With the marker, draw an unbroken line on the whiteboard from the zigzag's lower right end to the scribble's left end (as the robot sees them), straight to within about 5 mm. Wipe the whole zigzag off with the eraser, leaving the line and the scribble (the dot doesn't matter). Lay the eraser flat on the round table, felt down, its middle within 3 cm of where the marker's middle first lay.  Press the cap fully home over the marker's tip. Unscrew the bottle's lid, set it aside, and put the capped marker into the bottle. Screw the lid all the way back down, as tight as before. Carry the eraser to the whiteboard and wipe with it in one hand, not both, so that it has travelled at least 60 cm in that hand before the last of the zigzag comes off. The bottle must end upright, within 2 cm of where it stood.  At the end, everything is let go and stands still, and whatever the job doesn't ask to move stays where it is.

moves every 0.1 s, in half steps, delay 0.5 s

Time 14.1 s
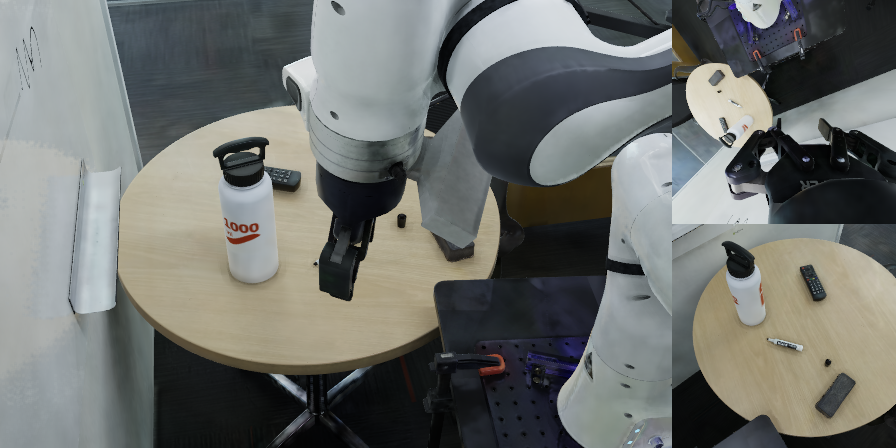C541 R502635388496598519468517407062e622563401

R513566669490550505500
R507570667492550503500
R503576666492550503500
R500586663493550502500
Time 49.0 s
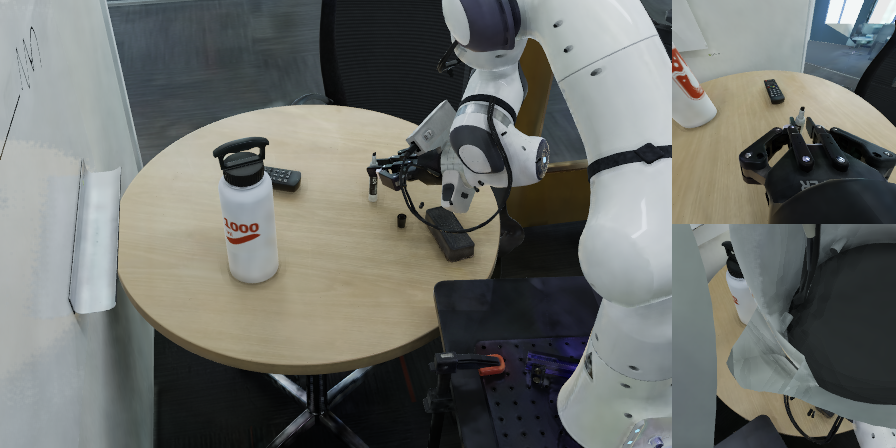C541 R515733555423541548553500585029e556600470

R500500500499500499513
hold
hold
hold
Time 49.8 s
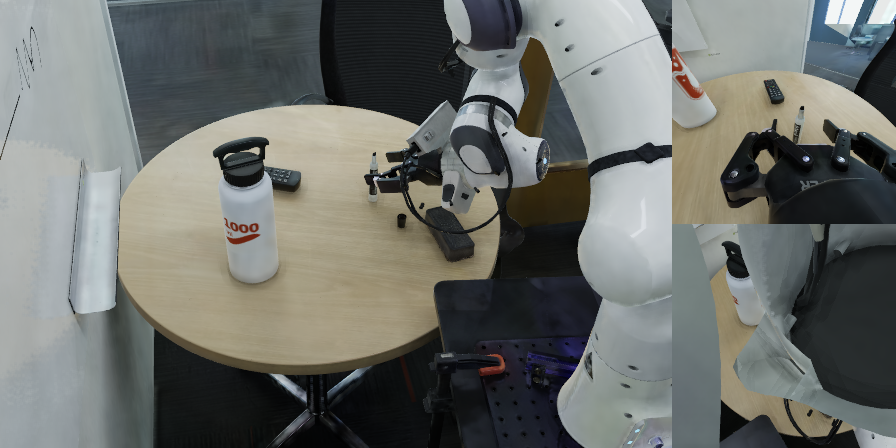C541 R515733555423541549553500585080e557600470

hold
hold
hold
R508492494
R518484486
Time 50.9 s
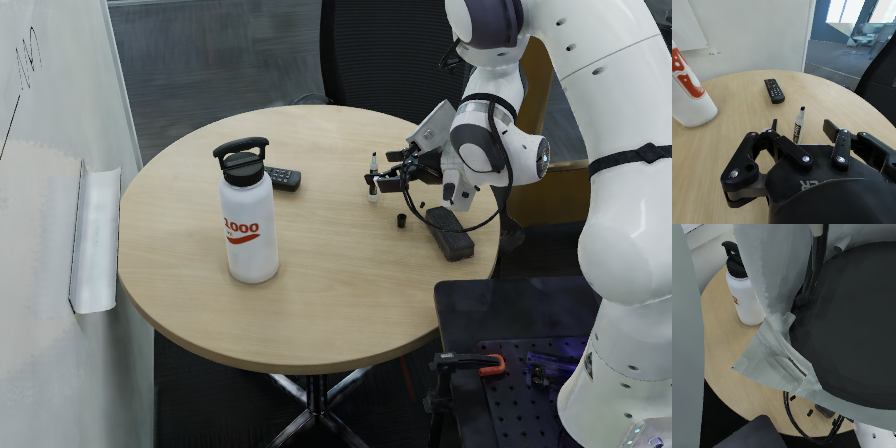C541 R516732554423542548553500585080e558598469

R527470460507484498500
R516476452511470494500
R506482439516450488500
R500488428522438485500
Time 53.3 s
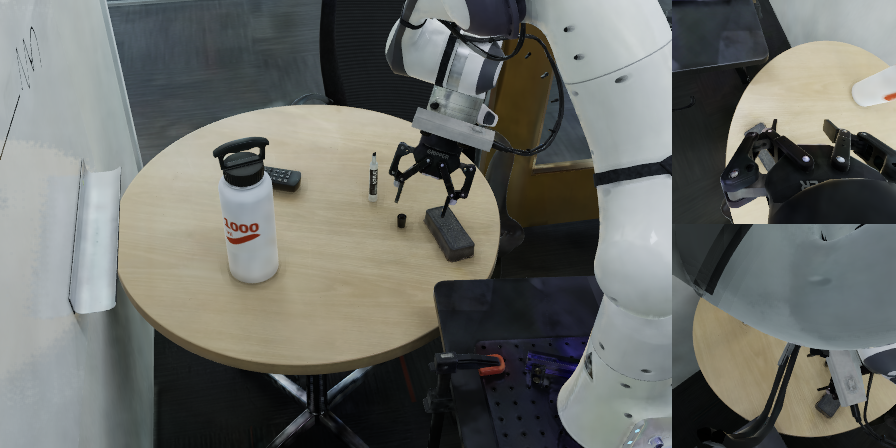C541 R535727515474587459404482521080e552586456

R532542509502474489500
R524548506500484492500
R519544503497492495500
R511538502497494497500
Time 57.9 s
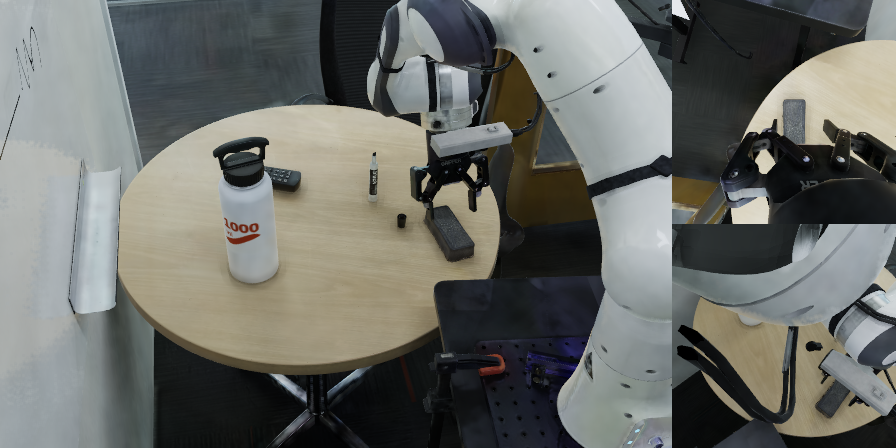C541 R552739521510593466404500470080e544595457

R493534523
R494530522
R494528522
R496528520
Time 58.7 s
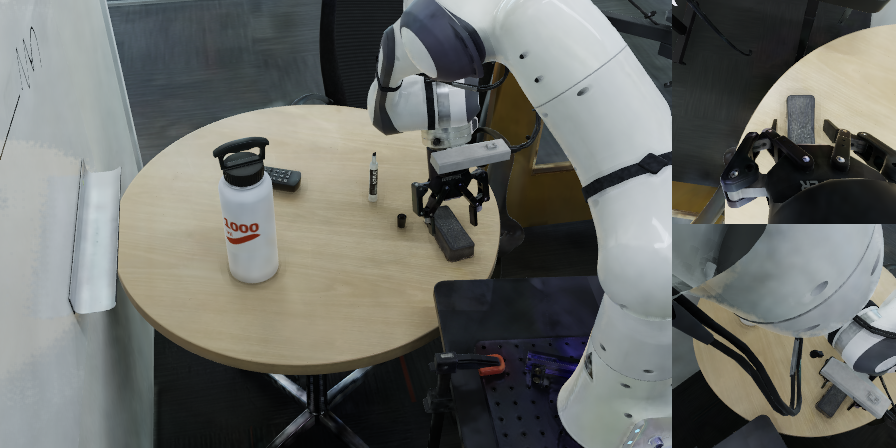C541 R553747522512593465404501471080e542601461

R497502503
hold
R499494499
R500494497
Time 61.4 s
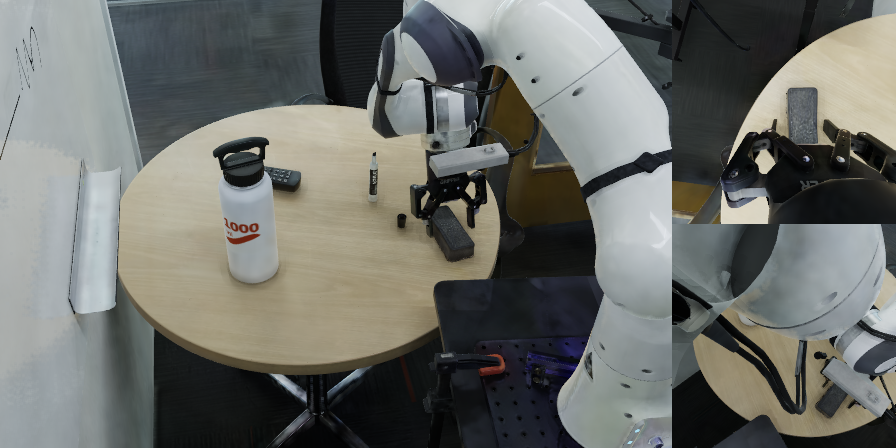C541 R552750524510594466404500471080e543603463

R501500501500502500460
R501502501500502500460
R501502501500502500460
R501502501500502500460
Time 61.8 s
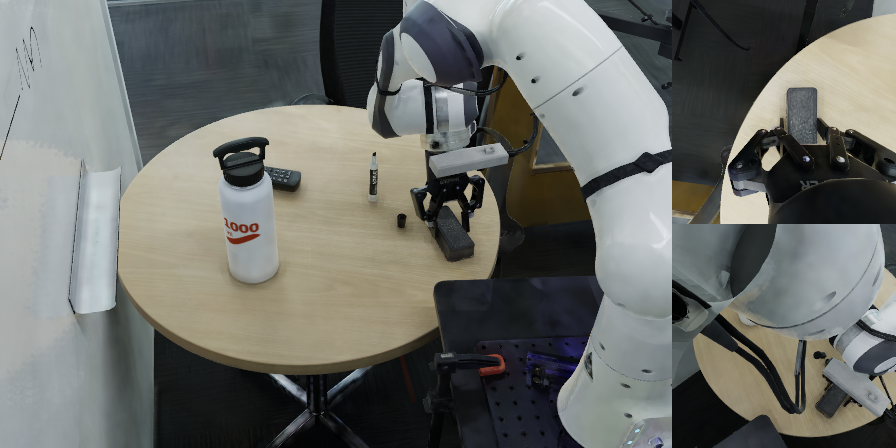C541 R552750524510594466404500471055e543603463

hold
hold
hold
hold
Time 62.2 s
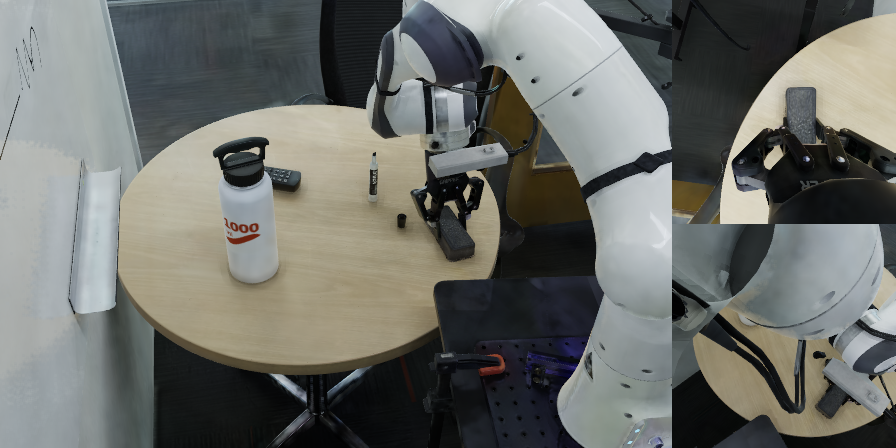C541 R552750524510594467404500471047e543603462

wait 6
R500480500
R500460500501498501490
R488430489502496510490
R477402474501494517490
R448382438501490525490
R425372407502486534490
R407368379504482538490
R396368364505482542490
R393370359504482544490
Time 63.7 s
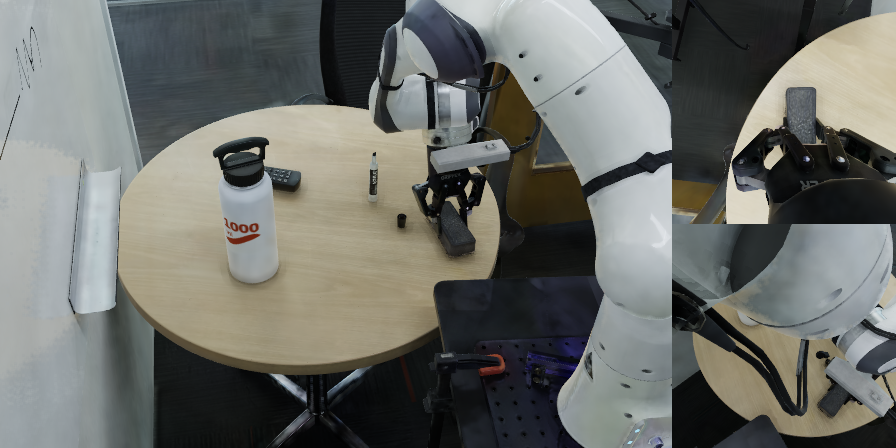C541 R551747525508594468404499472047e544600461

R395370359505482545490
R399370364505484545490
R400370366508484545490
R402370367508484545490
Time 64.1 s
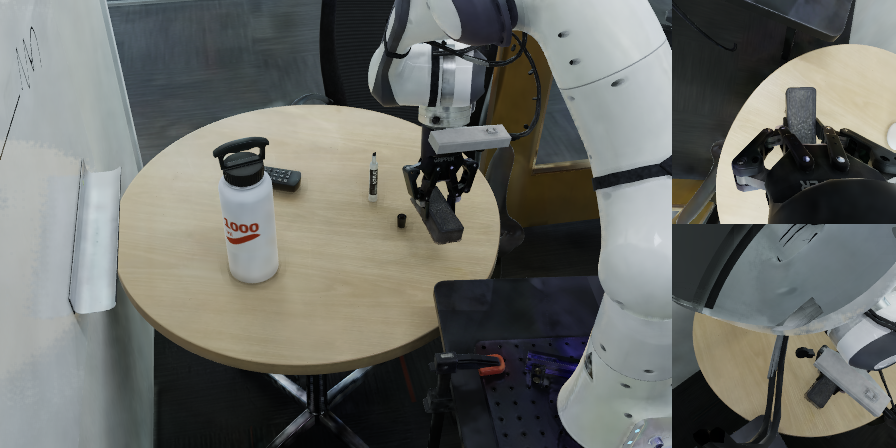C541 R542732517497595469406486469047e550585453

R403370368508484545490
R402370370508484545490
R403372371508484545490
R405374372508484545490
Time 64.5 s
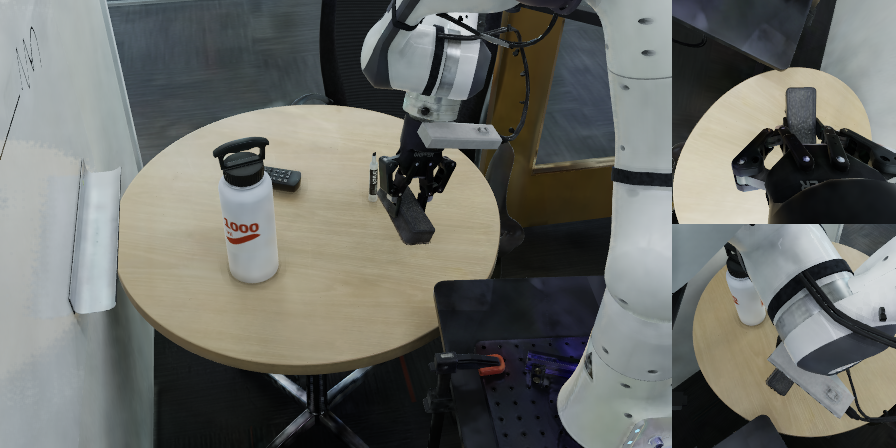C541 R525715499480593470412469463047e562569439

R406374374510484543490
R406376377510486543490
R406376377510486543490
R406376377510486543490
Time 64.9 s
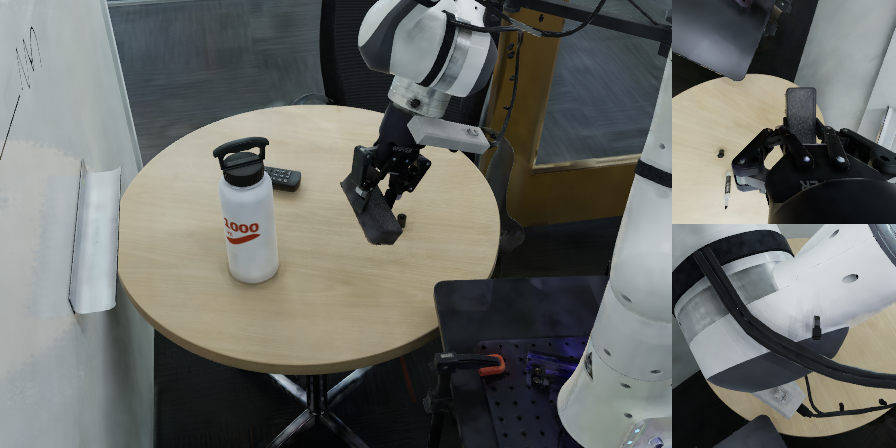C541 R507695479461587470424451457047e579560424

R408378378510484543490
R408380381510484543490
R408380381508484542490
R407382382508484542490
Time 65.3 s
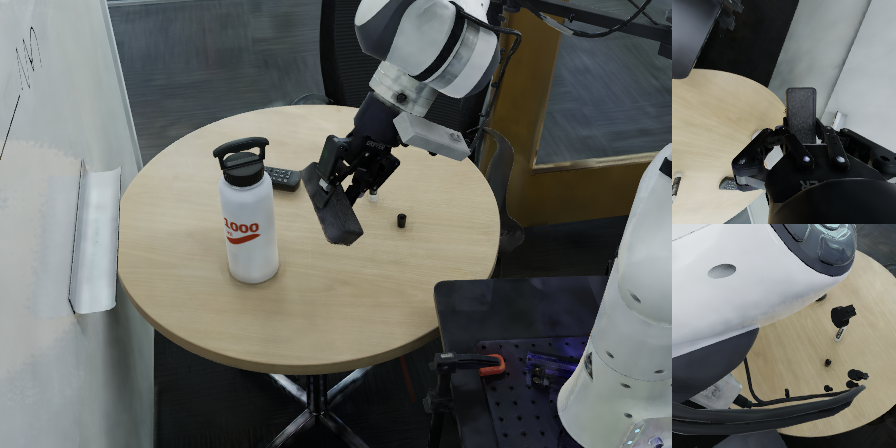C541 R494680464448580470436440452047e592557415

R407382382508486542490
R403380384508486542490
R398378386510486543490
R394376390510484543490
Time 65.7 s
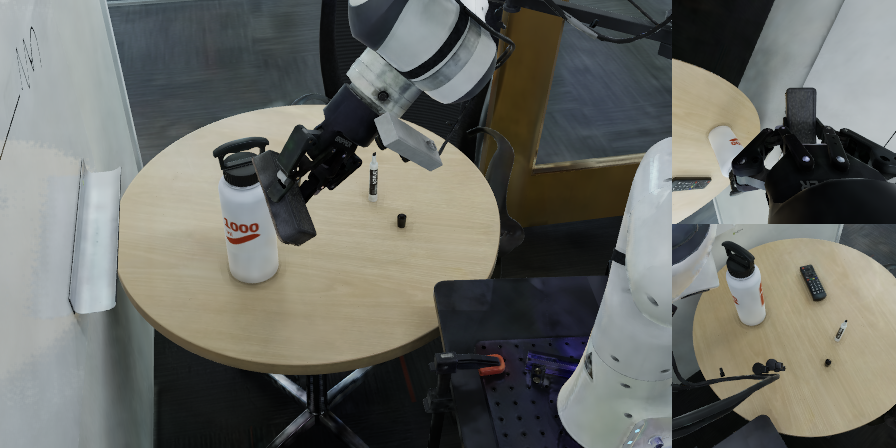C541 R478663447434568469452430447047e603558409

R392376390511484542490
R389378393509486541490
R385382392511486539490
R380390394511488539490
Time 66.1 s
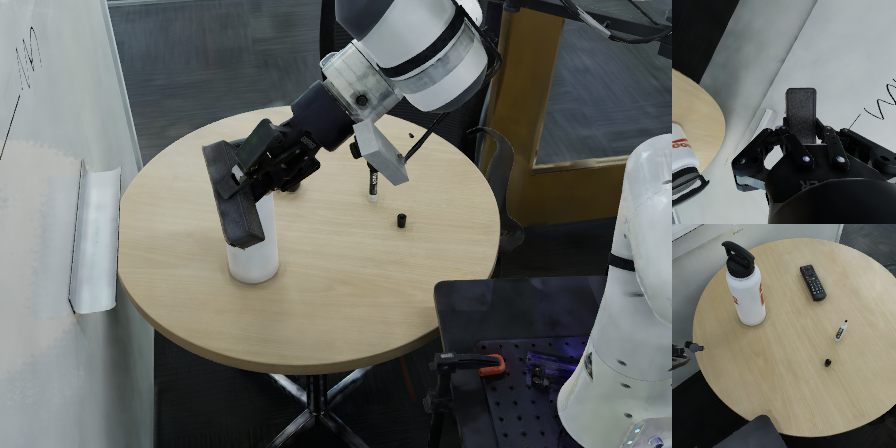C541 R465647429423555467470423444047e608559409

R379396395512488538490
R378422418510492528490
R379446438508494521490
R386472463508496512490
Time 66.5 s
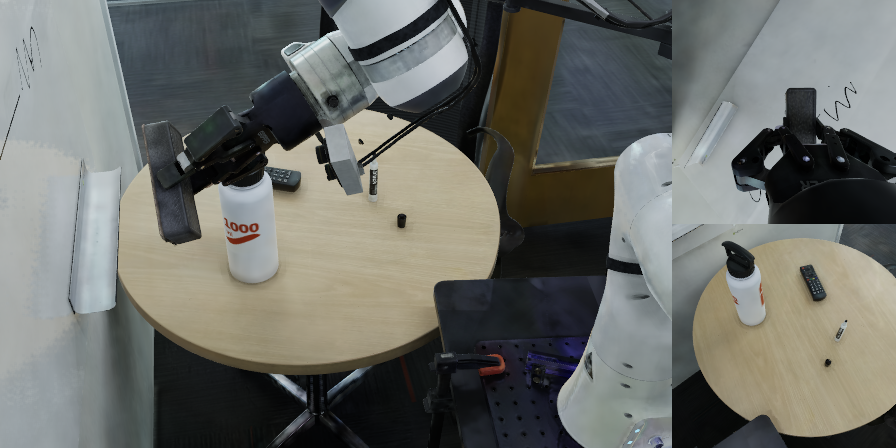C541 R450626410415536462492420441047e606558409

R394488475507498507490
R410496484506498505490
R424496486506498505490
R440494487506498505490
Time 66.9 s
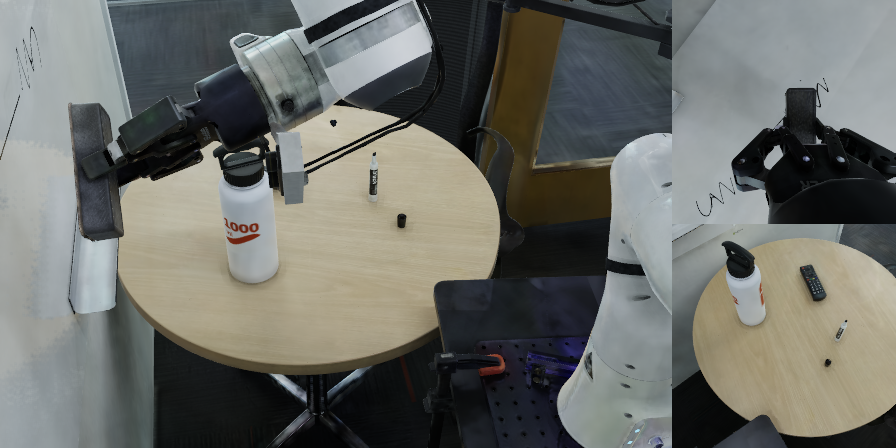C541 R438614398412525459506421439047e599557408

R451492486504498504490
R457492486504498504490
R461492487504498504490
R465492488504498504490
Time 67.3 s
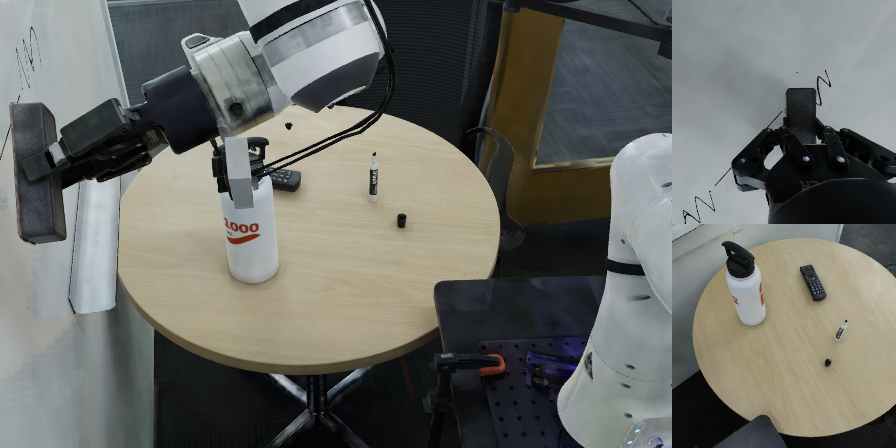C541 R427612395412523459509422439047e589557408

R472494489504498504490
R475494489504498504490
R478494489504498504490
R481494488504498504490
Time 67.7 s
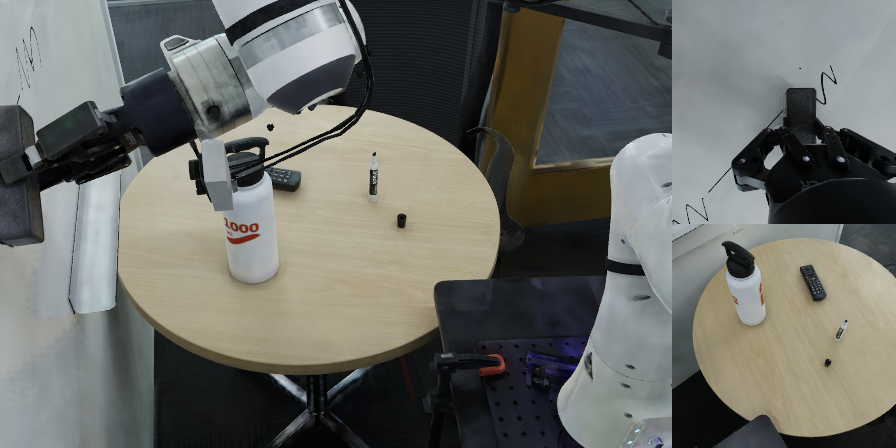C541 R422612394412523458509422438047e584557408

R481494488504498504490
R482496490
R487498494
R491500498
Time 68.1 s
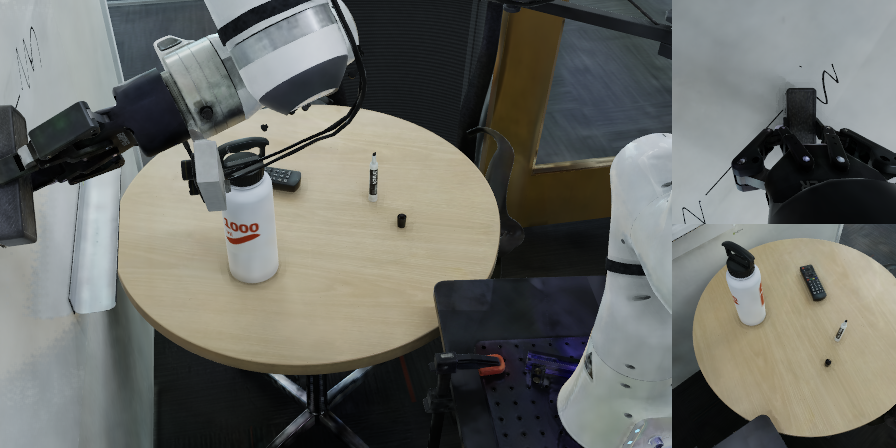C541 R421612394412523458509422438047e582557408

hold
hold
R503498503
R500498500
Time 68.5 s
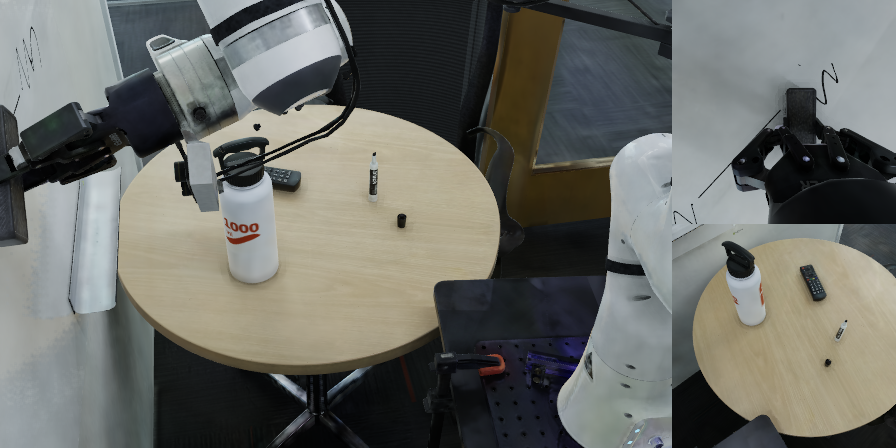C541 R419611393412522458511423437047e581557408

R494498500
R489498498
R486500498
R481500497
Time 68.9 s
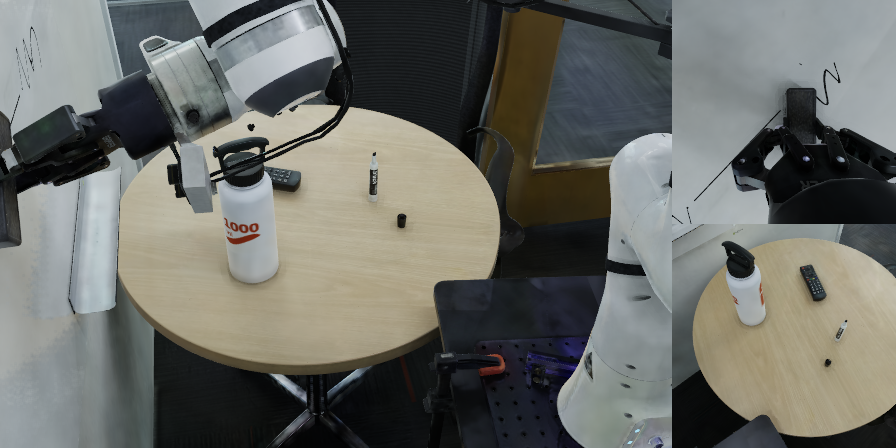C541 R418611392412522458511423437047e579558407

R479502497
R476502494
R475502492
R476502482
R479502473
R482502457
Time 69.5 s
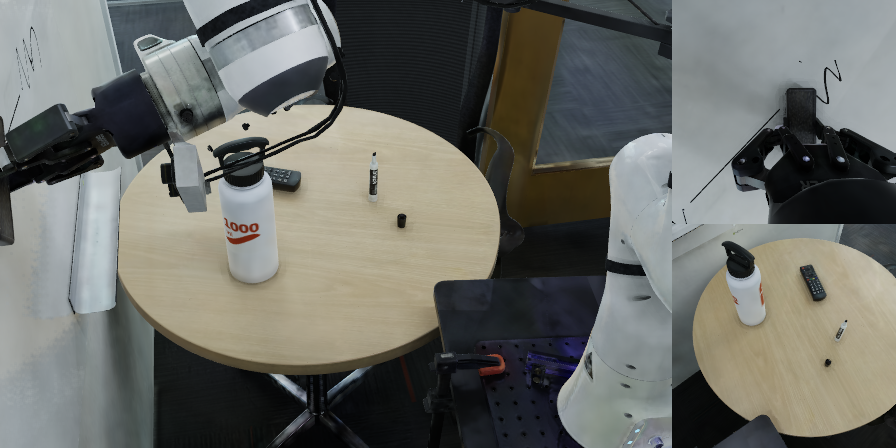C541 R416611392412522458511423437047e578558407

R484502443
R488502417
R492502394
R495502373499492499490
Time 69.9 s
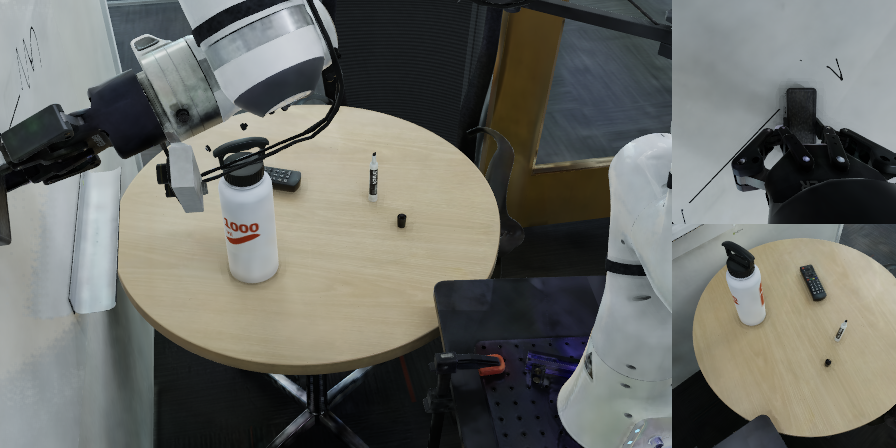C541 R416611392412522459511424436047e578558407

R496498363499490501490
R495494364499490501490
R494490369497490503490
R500490385497492503490
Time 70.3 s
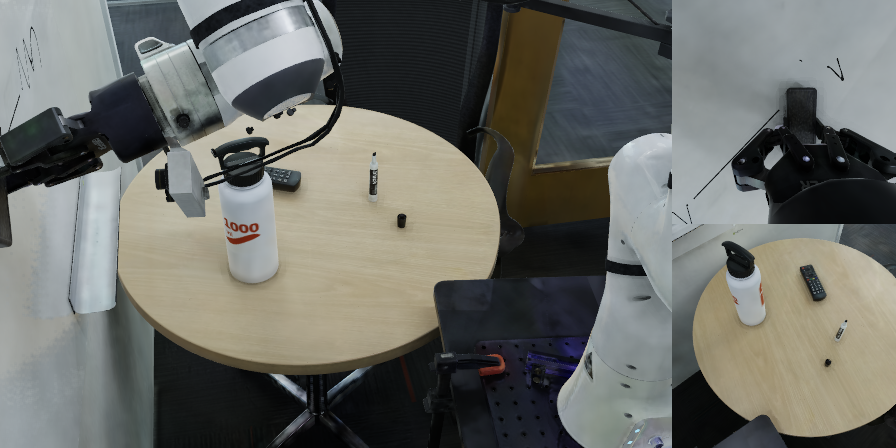C541 R416611391410523462508424436047e578558407

R506490401499492504490
R538492440499494504490
R570496479
R586512542502498491490
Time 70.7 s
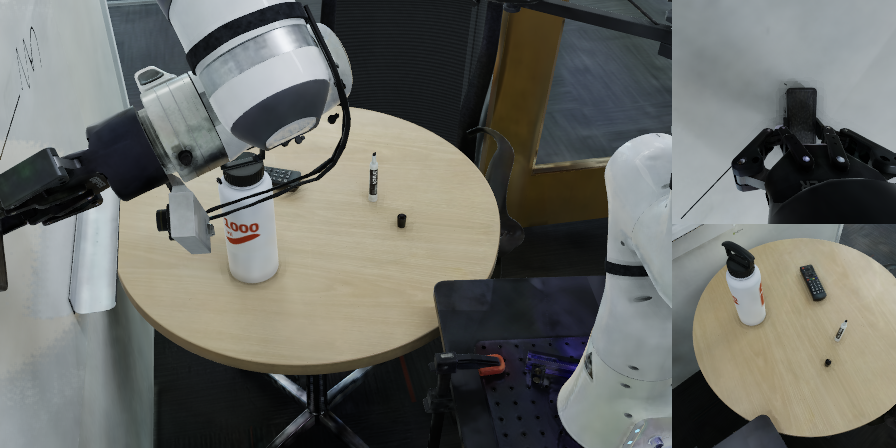C541 R419612377411524462507424436047e578558405

R599526591503500481490
R595542630504500469490
R586550644502500462490
R570544605498500469490
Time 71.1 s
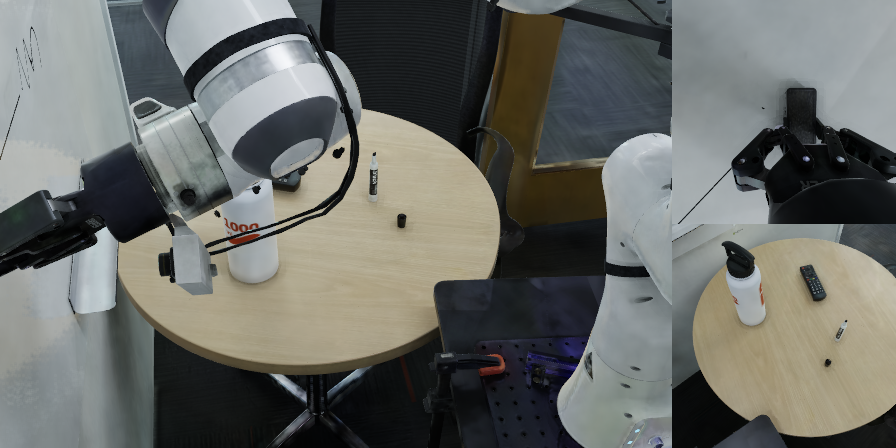C541 R422612363412523459510423437047e579558404

R563548591498498469490
R561552581497496468490
R557548572495496469490
R553542563494496473490
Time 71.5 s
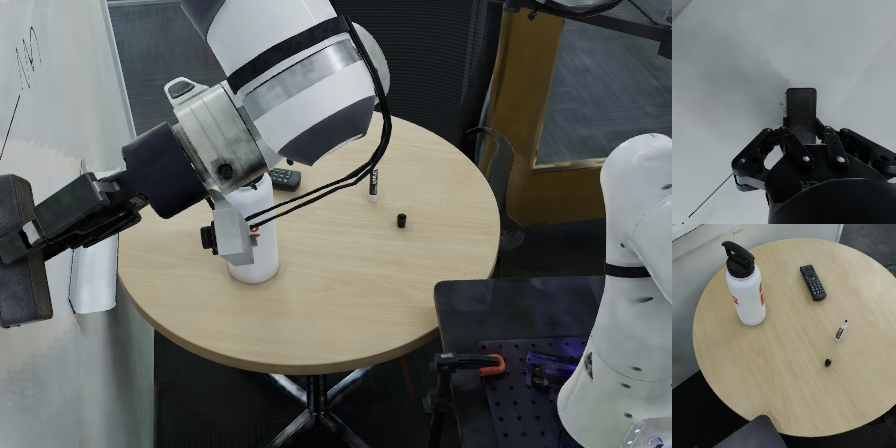C541 R430616376414533461502426433047e586557406

R546530538493496481490
R539518516492496488490
R534512501494496492490
R532508494494496495490
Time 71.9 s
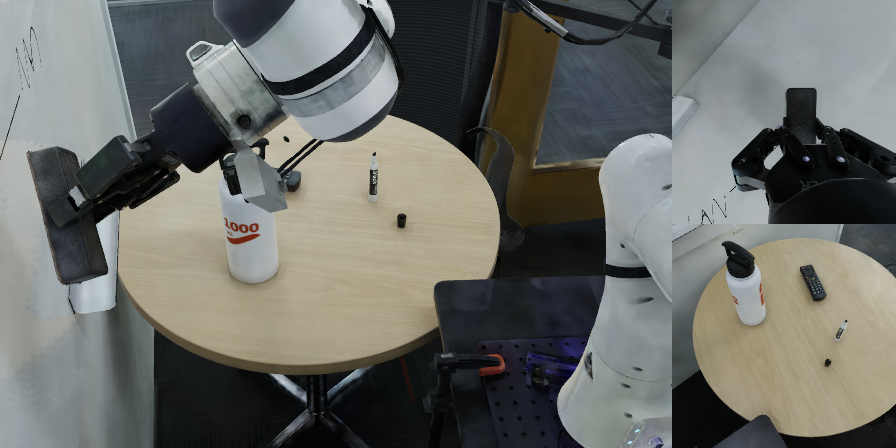C541 R435622392419546463491429431047e591557409

R532508494494496495490
R532506494494496495490
R527504497494498495490
R518500500
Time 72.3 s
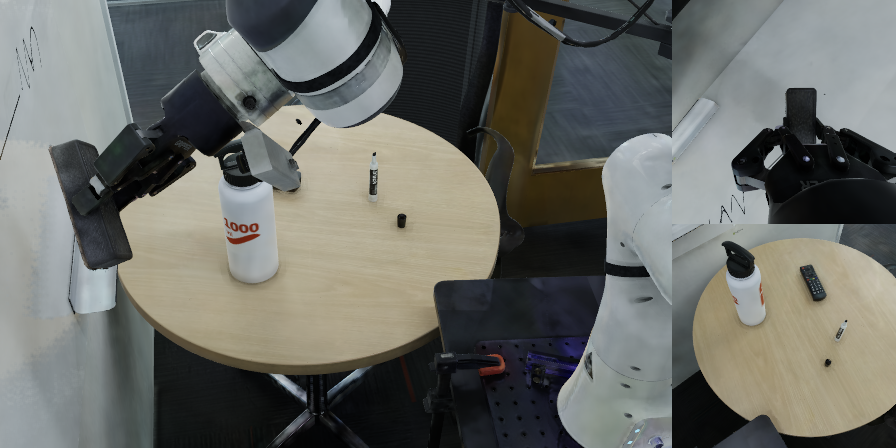C541 R437626400423552463486429431047e593557410

R510500501
hold
hold
R496502499
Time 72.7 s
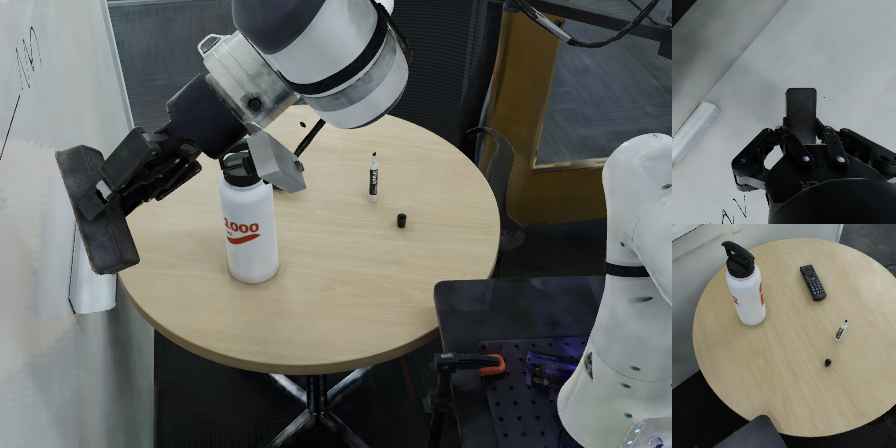C541 R439627399424552462485429432047e594557410

R496500499
R494500500
R494500500
R494500500
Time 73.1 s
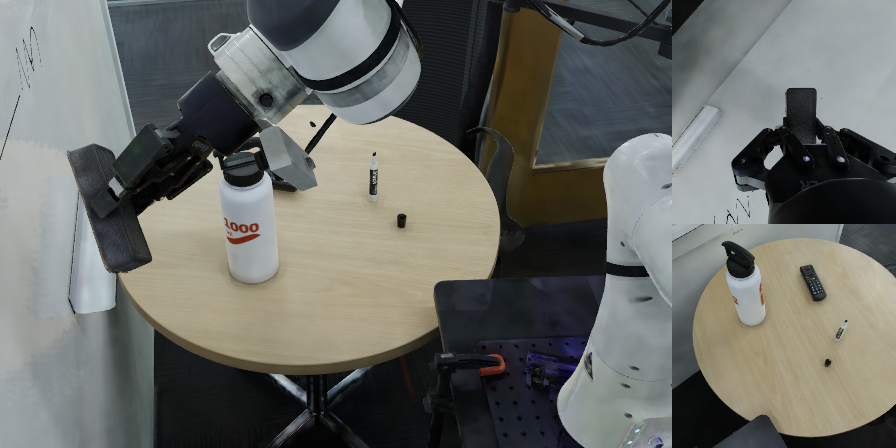C541 R441627399425553460485427433047e597557410

R494500500
R494500500
R495500503
R495500503
R495500503
R494500500
R494500500
R494500500
R496500502
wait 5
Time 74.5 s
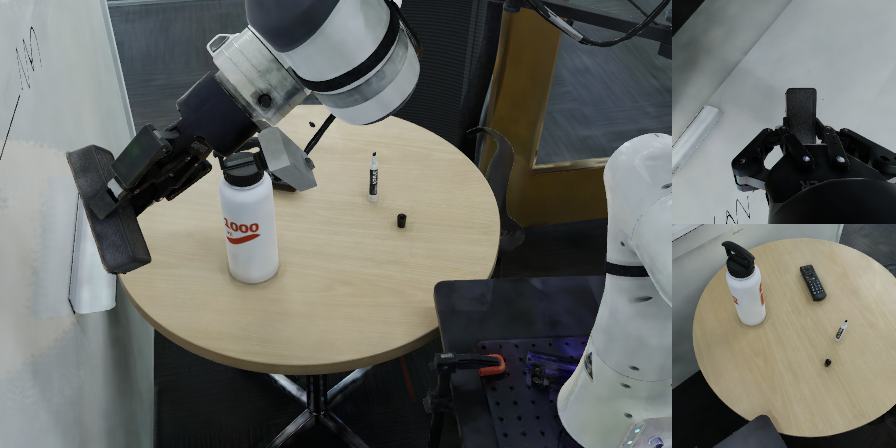C541 R441627399425553461484428433047e597557410

R511510515498504496490
R519522530495508493490
R539542556491518486490
R557562577488524481490
R580580600483532474490
R596588615478536470490
R608590623475540467490
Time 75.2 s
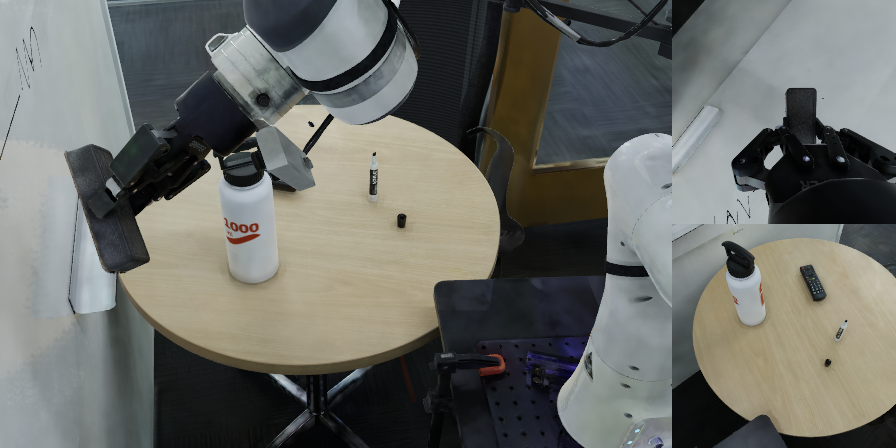C541 R441627400425553461483427434047e596557410

R613590622474540466490
R616590619471540466490
R614592615470540468490
R613592614470540468490
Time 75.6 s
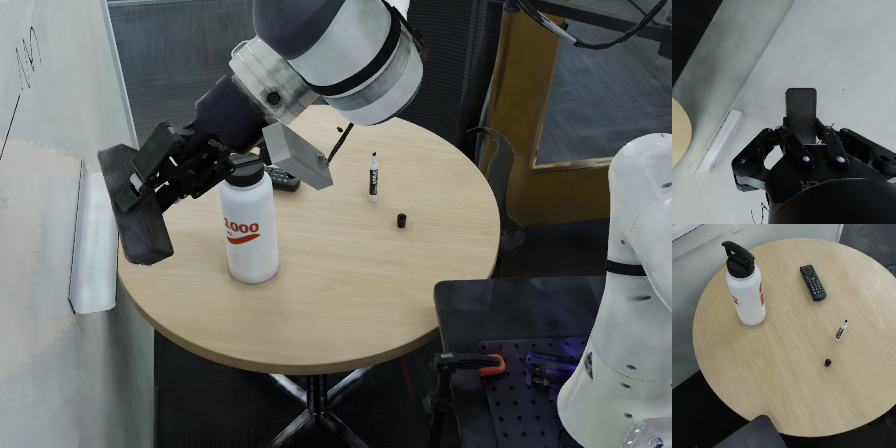C541 R446636412426559468467426441047e597557410

R610594611470540468490
R601598612468542466490
R593606612470542465490
R583614614470542465490
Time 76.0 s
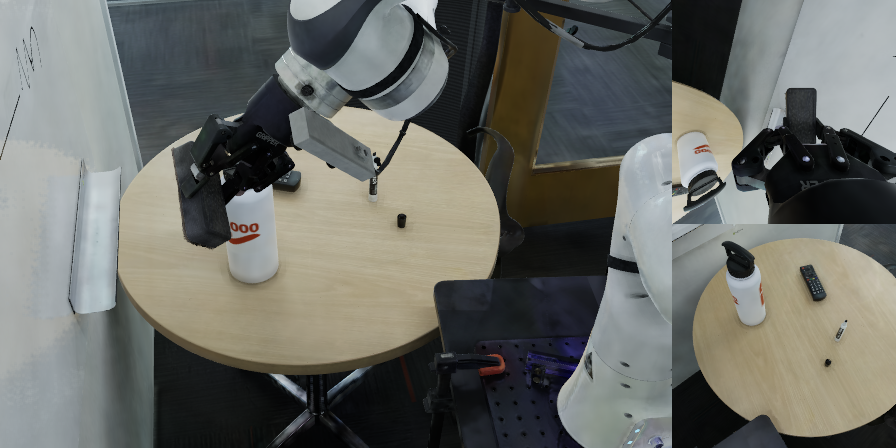C541 R459651434431569477443429459047e599557410

R575620615469542462490
R561624618468542464490
R550628622469542462490
R538636622469542462490
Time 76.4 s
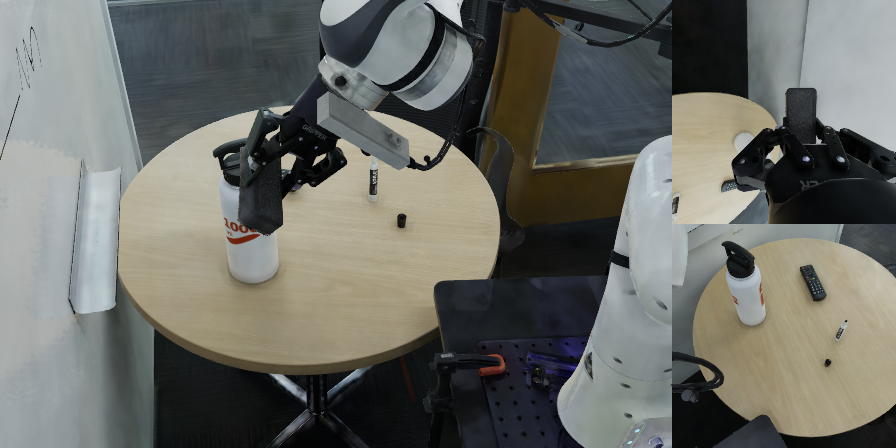C541 R474665454438577482425436484047e598557411

R531642624469542462490
R524648623471542463490
R520652625471542463490
R517652625471542463490
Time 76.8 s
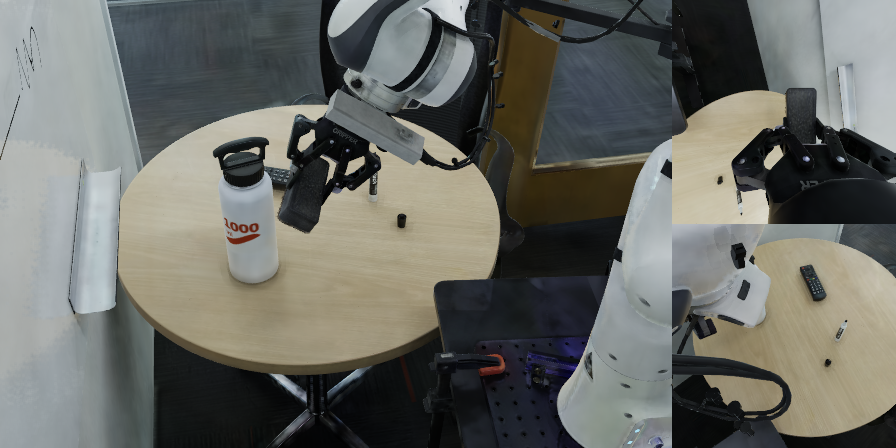C541 R487681472449585484414450511047e586558416

R514652625471542463490
R511648617474538466490
R509644607476534470490
R501630574483522480490
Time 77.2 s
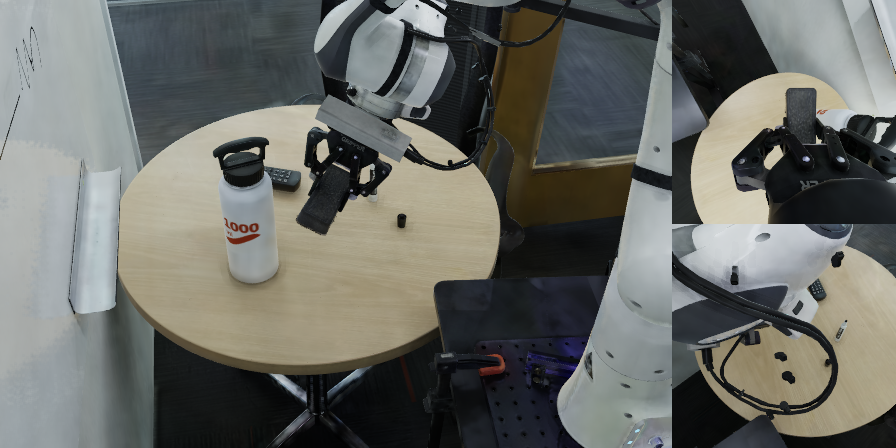C541 R494701490461591483412469537047e567564428

R495616544489512488490
R488590519494506495490
R481568507494504500490
R478544504
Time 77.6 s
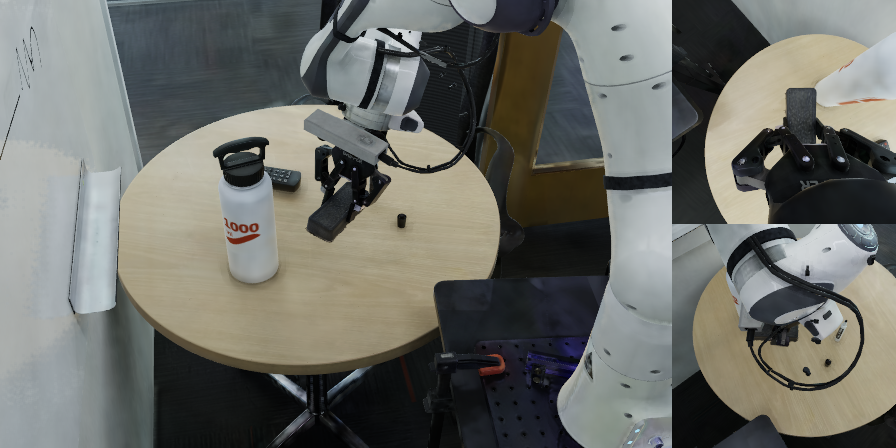C541 R498723507473594478419491558047e548579443

R481526507
R483516507
R485510505
R485510502
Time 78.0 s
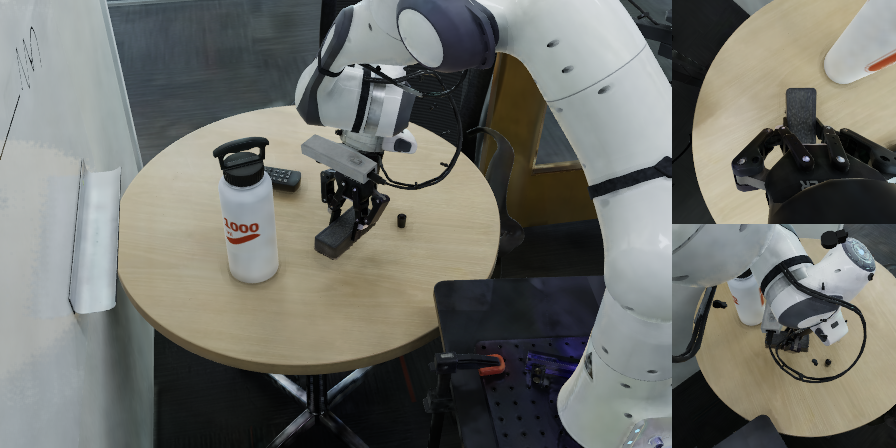C541 R501741514480595474423501563047e539594452

R486510501
R487512502
R487514502
R489514503
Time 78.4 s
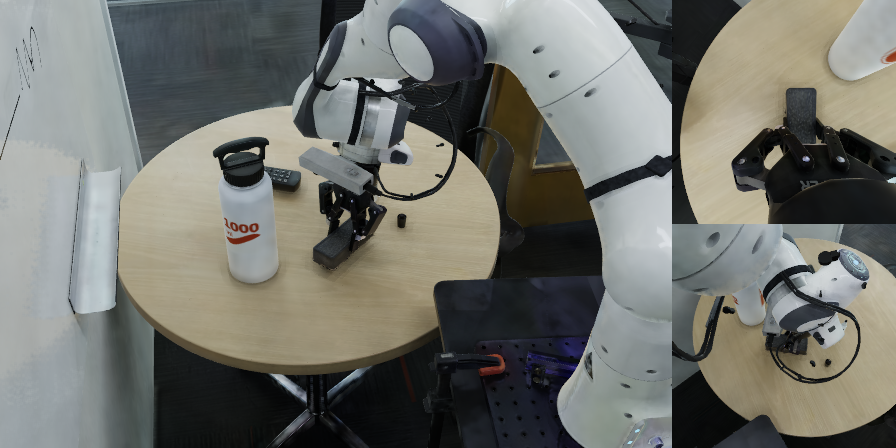C541 R500747515481594473423502564047e537599454

R489514503
R489508503503500505490
R489504503503498505490
R489504503503498505490
